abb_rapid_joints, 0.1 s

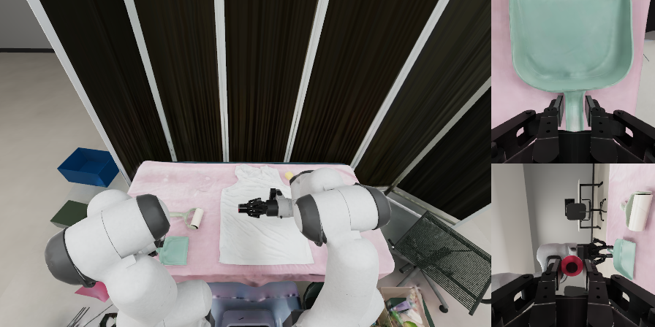R joints 31 18 -24 -141 96 84 -110, 409 50 217, -6 100 0, -2 0 -100, 26. L joints 17 0 18 -166 -1 166 78, 280 451 46, 0 0 -100, -100 -5 0, 27. Camera -129 33 1085, 69 1 -73, 3 -100 1
T_ROB_R: MoveAbsJ [30.5,18.0,-24.5,-140.8,96.3,84.5,-110.2], vmax, fine, tool0;
T_ROB_R: g_MoveTo 26.3;
T_ROB_L: MoveAbsJ [17.1,0.4,18.4,-166.0,-1.0,166.3,78.5], vmax, fine, tool0;
T_ROB_L: g_MoveTo 26.5;

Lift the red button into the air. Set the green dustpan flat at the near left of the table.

T_ROB_R: MoveAbsJ [30.5,20.4,-24.1,-139.2,98.1,84.4,-112.2], vmax, fine, tool0;
T_ROB_R: g_MoveTo 0.5;
T_ROB_L: MoveAbsJ [16.7,3.4,17.9,-163.6,-2.7,167.0,79.2], vmax, fine, tool0;
T_ROB_L: g_MoveTo 0.1;
